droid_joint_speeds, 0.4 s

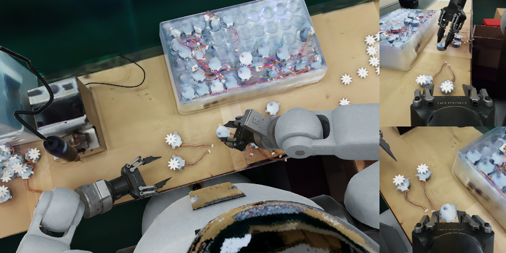R joints -33 22 -56 135 63 -41 26, 242 -102 58, 28 38 -88, 79 -61 -1, 37. L joints 115 -46 -32 -124 -4 5 49, 185 84 69, 18 -80 -57, -98 -22 0, 61. Camera 97 34 1014, 19 -5 -98, -25 -97 0

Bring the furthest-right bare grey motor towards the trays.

[-0.07, 0.10, -0.08, -0.20, -0.15, 0.13, -0.05, 0.75, 0.00, 0.00, 0.00, 0.00, 0.00, 0.00, 0.00, 0.39]
